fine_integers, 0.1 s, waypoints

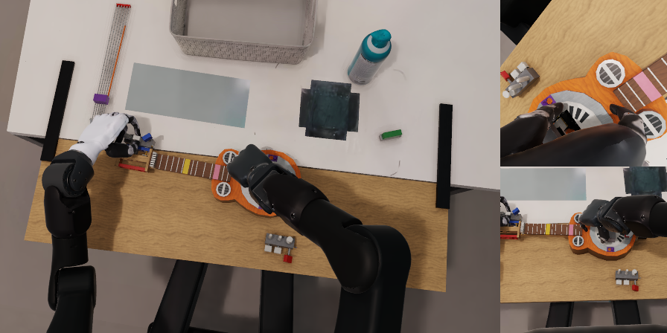R 449 -4 71, -30 -7 -95, 63 73 -25, 56, tips -17 84 170, -16 160 178, -33 104 137, -39 104 115, -53 104 115. L 525 255 68, -1 -72 -70, 100 -2 1, 9, tips 42 114 145, 40 154 144, 50 116 106, 63 116 91, 86 113 82. Camera 297 -33 1038, 20 3 -98, 14 -99 0
44889,-442,7058,-10339,-26734,2535,5628,-1696,8442,16957,-1613,16011,17767,-3338,10420,13663,-3895,10435,11535,-5342,10405,11477,52455,25467,6801,17770,17256,-7373,882,4150,11363,14538,4025,15402,14356,5002,11647,10644,6262,11581,9112,8557,11330,8207

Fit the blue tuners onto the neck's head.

43107,-1723,4999,-10145,-26364,3476,5950,-1696,8445,16956,-1614,15835,17786,-3338,10419,13662,-3895,10435,11535,-5341,10406,11476,52050,25672,6683,17557,17333,-7469,0,4147,11322,14558,4019,15368,14345,5000,11646,10641,6262,11582,9112,8553,11331,8199
